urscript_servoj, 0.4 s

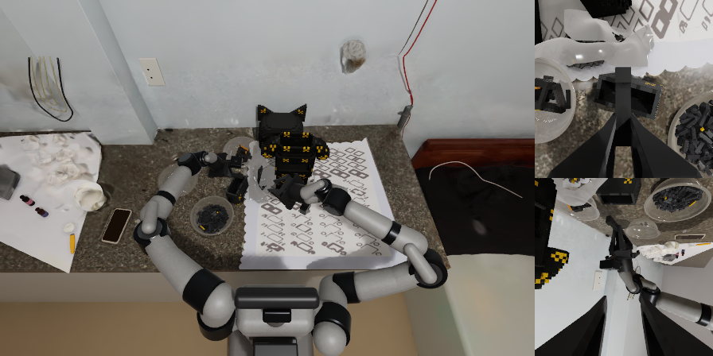R joints 36 123 101 -135 -48 -35 1, 381 -7 306, 52 69 -49, -83 53 -13, 35. L joints -76 46 -67 -73 22 2 -69, 541 167 140, 8 -44 -90, -98 13 -15, 13. Camera -121 22 1140, 54 -1 -84, -1 -100 0
servoj([0.6242, 2.1465, 1.7677, -2.3606, -0.8440, -0.6172, 0.0135]) # right
rq_move(157) # right
servoj([-1.3276, 0.8058, -1.1716, -1.2783, 0.3907, 0.0280, -1.1991]) # left
rq_move(218) # left

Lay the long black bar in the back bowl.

servoj([0.5634, 1.9750, 1.7911, -2.3225, -0.8181, -0.7839, 0.0783]) # right
rq_move(152) # right
servoj([-1.3545, 0.6675, -1.1975, -1.2126, 0.3048, 0.3121, -0.9984]) # left
rq_move(255) # left
